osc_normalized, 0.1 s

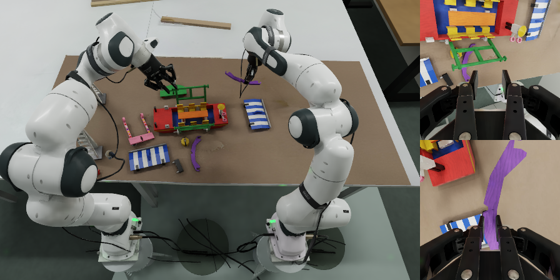R 639 -201 162, -16 18 -97, 97 -15 -19, 19. L 469 140 305, -10 -51 -85, 21 -85 48, 36. Camera -189 -7 1126, 46 -1 -89, 0 -100 2

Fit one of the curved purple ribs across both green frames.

[-0.045, 0.047, 0.060, 0.039, 0.043, -0.060, 0.99, 0.012, -0.078, -0.015, -0.054, 0.008, 0.005, 0.19]
